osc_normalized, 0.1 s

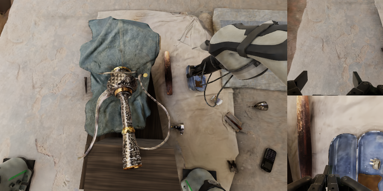R 546 -419 62, -6 40 -91, 9 -91 -41, 3. L 345 528 381, 46 -1 -89, 0 -100 1, 88. Camera 297 -196 685, 20 3 -98, 5 -100 -2

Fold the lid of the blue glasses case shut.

[0.004, -0.019, 0.014, 0.110, 0.017, -0.005, 0.99, 0.000, 0.000, 0.000, 0.000, 0.000, 0.000, -1.00]
